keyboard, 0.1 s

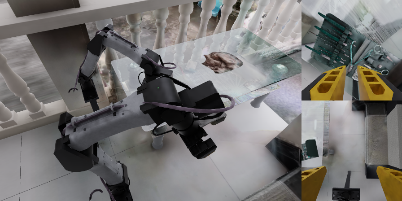R 136 484 279, 44 87 21, 42 0 -91, 94. L 7 724 662, 4 98 17, 94 2 -34, 19. Camera 791, 0 76 65, 100 0 0

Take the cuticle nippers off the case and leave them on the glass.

L> a1 f7 s1 x6
